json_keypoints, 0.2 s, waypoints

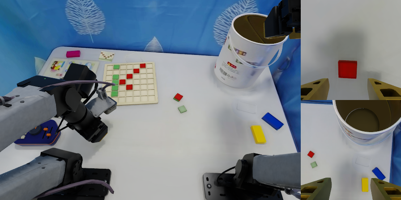R 274 -270 301, 45 1 -90, 0 -100 -1, 44. L 147 198 37, 13 -5 -99, -59 -81 -4, 41. Camera -81 6 554, 55 3 -83, 4 -100 -1
{"right": {"points": [220.2, -271.4, 408.4, 273.6, -238.0, 301.5, 273.7, -301.6, 300.5]}, "left": {"points": [131.8, 203.5, 156.0, 129.6, 173.2, 36.1, 165.2, 222.1, 38.3]}}

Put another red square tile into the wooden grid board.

{"right": {"points": [220.2, -271.4, 408.4, 273.6, -237.3, 301.4, 273.6, -302.1, 300.4]}, "left": {"points": [134.4, 204.1, 152.8, 130.5, 173.8, 32.8, 168.7, 221.6, 35.1]}}
